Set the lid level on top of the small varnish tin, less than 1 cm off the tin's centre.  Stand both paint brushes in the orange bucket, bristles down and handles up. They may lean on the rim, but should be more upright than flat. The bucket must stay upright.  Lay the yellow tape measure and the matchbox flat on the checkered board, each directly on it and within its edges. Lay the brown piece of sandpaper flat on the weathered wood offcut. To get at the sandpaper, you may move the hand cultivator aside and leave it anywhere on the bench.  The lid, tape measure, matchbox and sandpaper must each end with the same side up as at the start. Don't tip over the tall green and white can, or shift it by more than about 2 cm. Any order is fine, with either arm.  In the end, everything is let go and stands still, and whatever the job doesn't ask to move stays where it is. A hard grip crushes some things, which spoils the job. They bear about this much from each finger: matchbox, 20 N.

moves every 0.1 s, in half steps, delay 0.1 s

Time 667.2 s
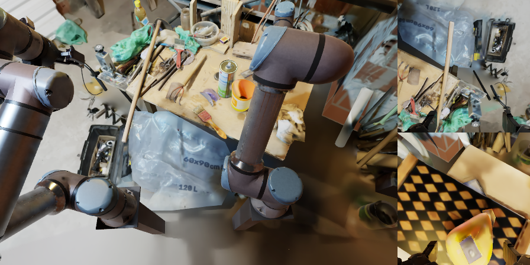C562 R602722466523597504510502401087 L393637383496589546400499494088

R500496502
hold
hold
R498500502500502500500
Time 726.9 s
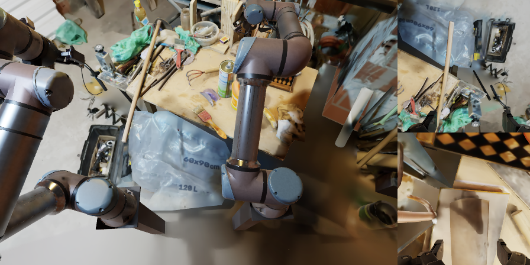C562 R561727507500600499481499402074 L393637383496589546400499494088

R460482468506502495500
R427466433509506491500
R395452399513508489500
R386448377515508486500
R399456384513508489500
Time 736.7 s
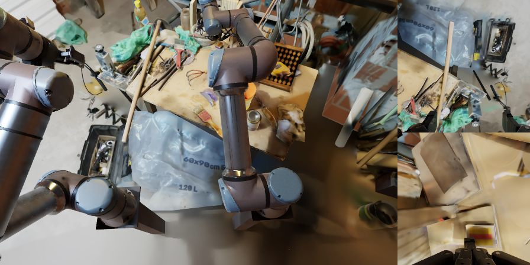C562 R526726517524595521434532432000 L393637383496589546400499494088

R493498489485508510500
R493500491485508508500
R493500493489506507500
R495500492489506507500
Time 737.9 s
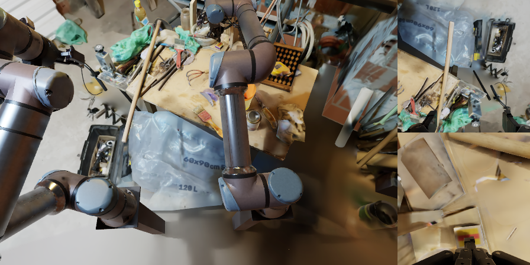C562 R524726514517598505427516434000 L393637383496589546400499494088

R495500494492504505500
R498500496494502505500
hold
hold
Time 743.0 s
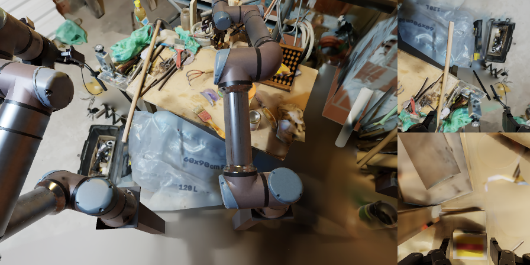C562 R525734515505600507440508420057 L393637383496589546400499494088

R504504498
R504504498
hold
hold
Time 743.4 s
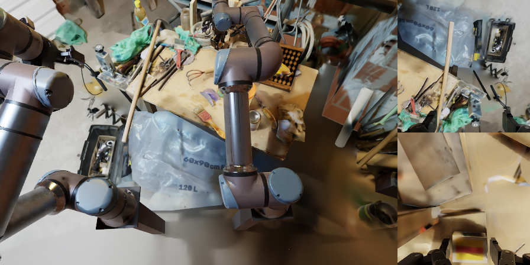C562 R525735514505600507440508420057 L393637383496589546400499494088

hold
R500496500
R500496502
R500496502
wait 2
R500498500500500500489
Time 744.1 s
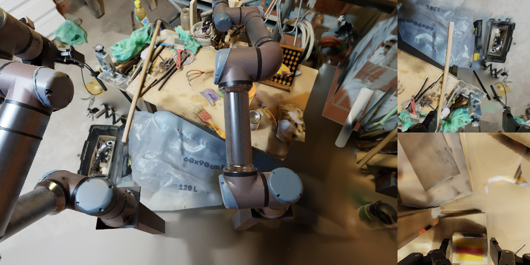C562 R526735515505600507440509420057 L393637383496589546400499494088

R500498500500500500489
R500500500500500500489
hold
hold
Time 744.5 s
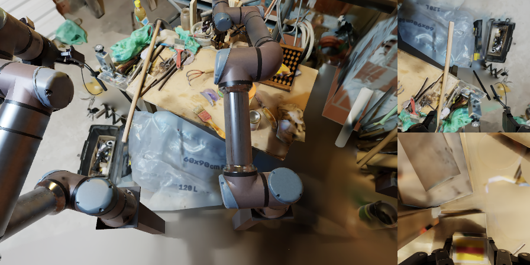C562 R526735515505600507440509420046 L393637383496589546400499494088

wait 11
R500488500
R500478498
R500466498
R500454500
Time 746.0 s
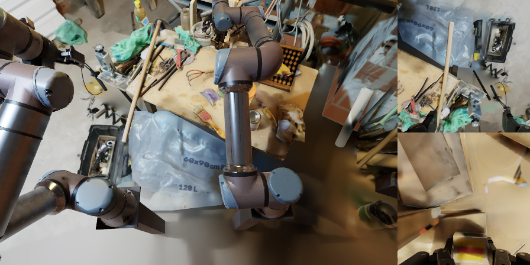C562 R526734514505600507440508420046 L393637383496589546400499494088

R500448502
R500448502
R500458502
R500470502
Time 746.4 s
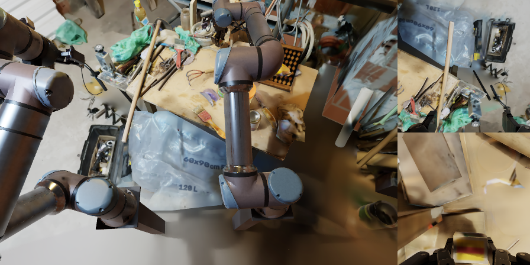C562 R526729514505600507440508420046 L393637383496589546400499494088

R500480500
R500488500
R500492500
R500496500
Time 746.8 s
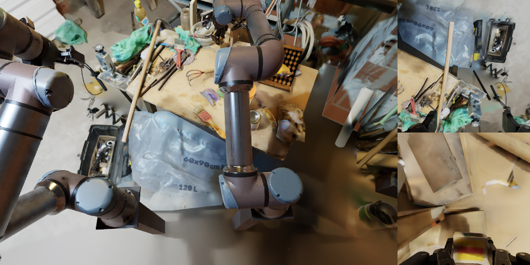C562 R526726514505600507440508420046 L393637383496589546400499494088

hold
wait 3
R491468491
R472380465
R448270423
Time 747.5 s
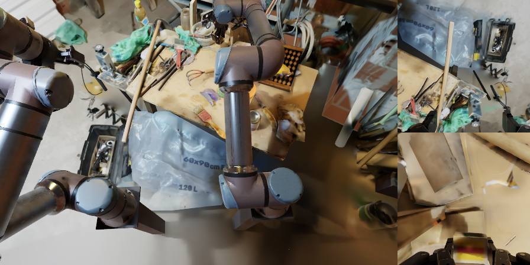C562 R525721513505600507440509420046 L393637383496589546400499494088

R450284427
R438218390
R454286410
R450262387
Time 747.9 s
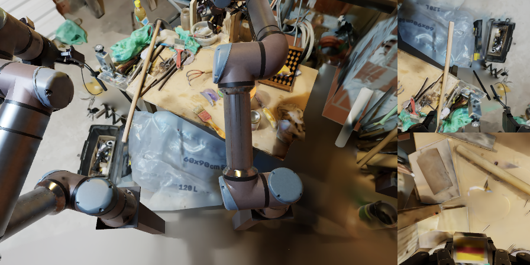C562 R519695504505600507440508420046 L393637383496589546400499494088

R458292392
R469344415
R480396440
R488444465
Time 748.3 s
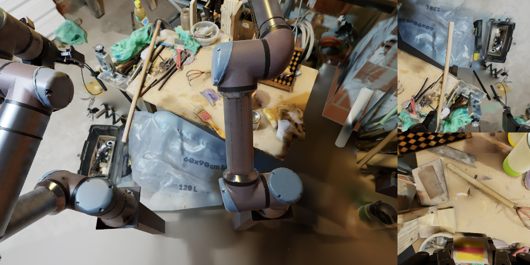C562 R514671492505600507440509420046 L393637383496589546400499494088

R494472483
R495488492
R498496496
hold
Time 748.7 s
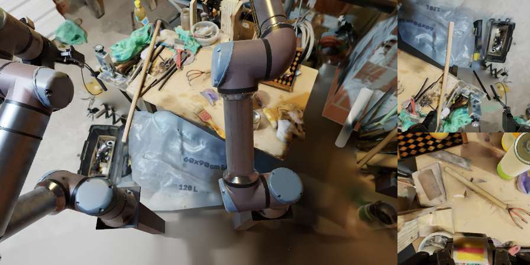C562 R514669491505600507440509420046 L393637383496589546400499494088

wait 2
R515510506500506498500
R556536520500520498500
R619576538502542498500
R695626552502568498500
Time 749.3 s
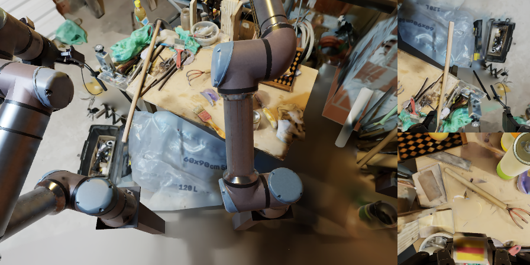C562 R517670492506600507437509423046 L393637383496589546400499494088

R671616542502560498500
R725650538502578498500
R671616524502558500500
R725648512502576498500
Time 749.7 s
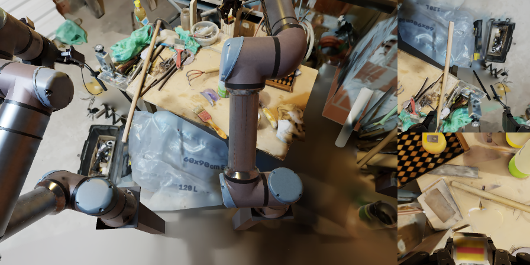C562 R543686498509599506416511447046 L393637383496589546400499494088

R676618505502560500500
R728648488502578498500
R675618485502560498500
R719646465504576498500
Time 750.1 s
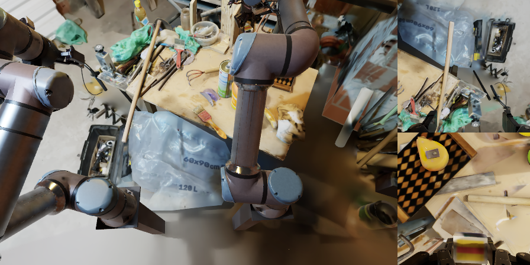C562 R567701498511599505405512473046 L393637383496589546400499494088

R668614468502558498500
R698634449504572498500
R708638432504576498500
R667612440502562498500
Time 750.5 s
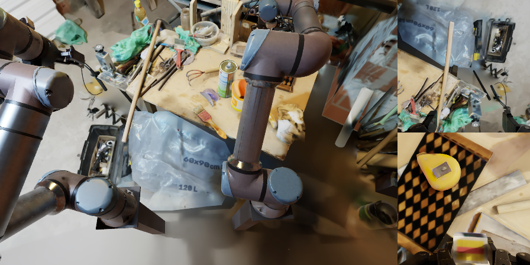C562 R586714494513599503401513497046 L393637383496589546400499494088

R656608435502560498500
R619584443502546498500
R582562457502532498500
R551542470500520498500
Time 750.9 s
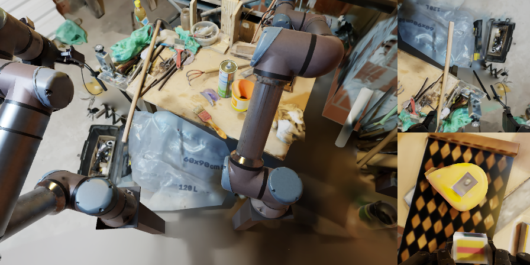C562 R604725487515599501403514520046 L393637383496589546400499494088

R528526483500510500500
R515516490
R508512495
R504510496
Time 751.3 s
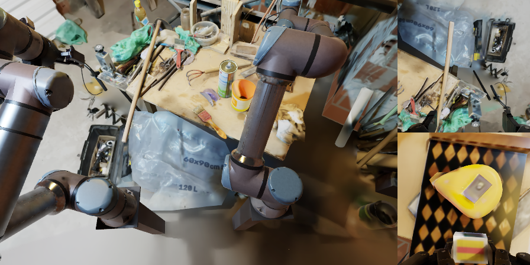C562 R607727485515599501404514524046 L393637383496589546400499494088

R502508498
R500506498
R500504498
hold
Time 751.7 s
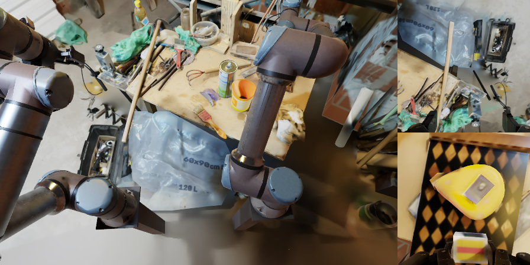C562 R608728484515599501404514525046 L393637383496589546400499494088

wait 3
R500510502
R500532502
R500542502
R500538502
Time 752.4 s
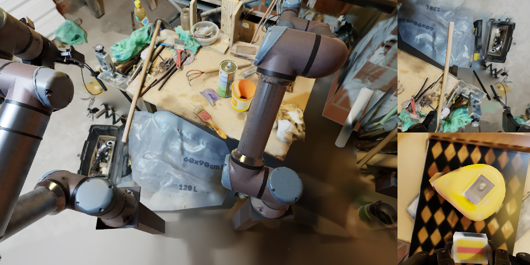C562 R608731485515599501404514524046 L393637383496589546400499494088

R500528500
R500516500
R500508500
hold
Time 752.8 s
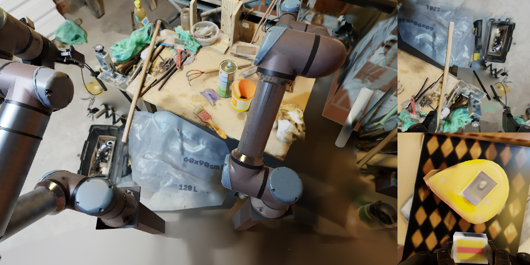C562 R608734485515599501404514524046 L393637383496589546400499494088

hold
hold
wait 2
R500500500500502500514
R500500500500502500514
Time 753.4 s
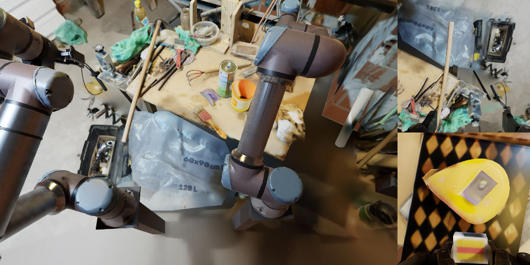C562 R608734485515599501404514524046 L393637383496589546400499494088

R500500500500502500514
R500500500500500500514
R500488500
R500478500
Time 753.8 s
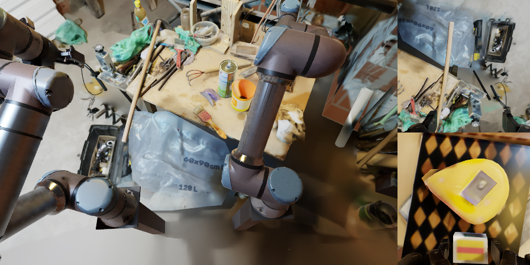C562 R608734484515599500404514525060 L393637383496589546400499494088

R500468500
R500458502
R500452504
R500452502
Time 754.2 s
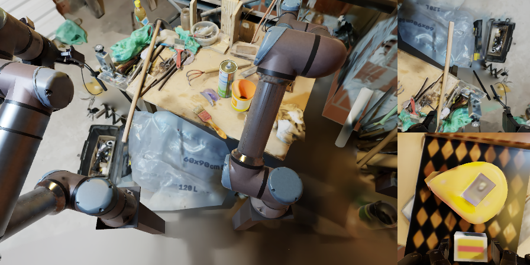C562 R607731484515599500404514525060 L393637383496589546400499494088

R500462502
R500472502
R500480502
R500486502
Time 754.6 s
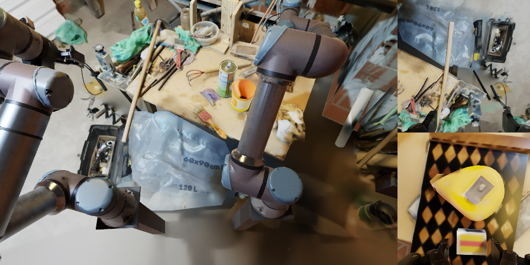C562 R607727484515599500404514525060 L393637383496589546400499494088

R500490502
R500494502
hold
hold
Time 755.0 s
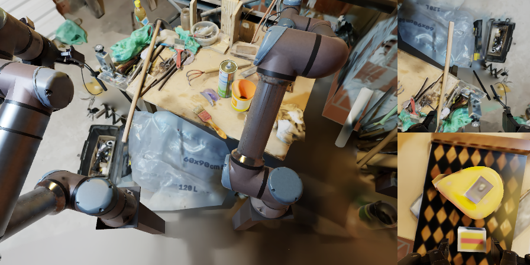C562 R608726484515599501404514525060 L393637383496589546400499494088

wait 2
R461504510504498500500
R362504527512492499500
R232502537522486498500
R250502531520486500500
